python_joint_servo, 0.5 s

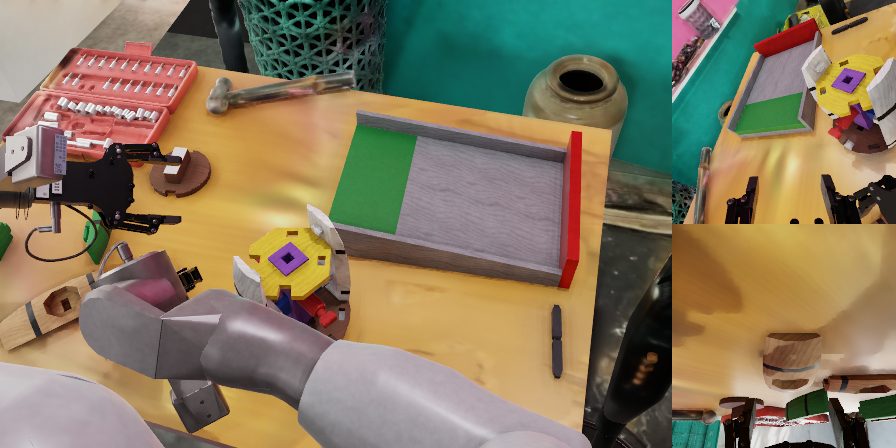R joints 36 8 -76 -86 -111 -42 47, 397 145 55, 52 38 -77, -60 80 0, 69. L joints -50 65 80 -100 -23 -10 -20, 455 114 178, 42 -78 -47, -85 -15 -51, 59. Camera 12 -202 725, 60 17 -78, 19 -98 -8
right.servo_j([0.620, 0.140, -1.320, -1.508, -1.935, -0.730, 0.817])
right.gripper.move(0.069)
left.servo_j([-0.875, 1.138, 1.389, -1.746, -0.405, -0.173, -0.347])
left.gripper.move(0.059)

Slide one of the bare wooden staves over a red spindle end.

right.servo_j([0.652, 0.071, -1.357, -1.326, -1.989, -0.659, 0.703])
right.gripper.move(0.070)
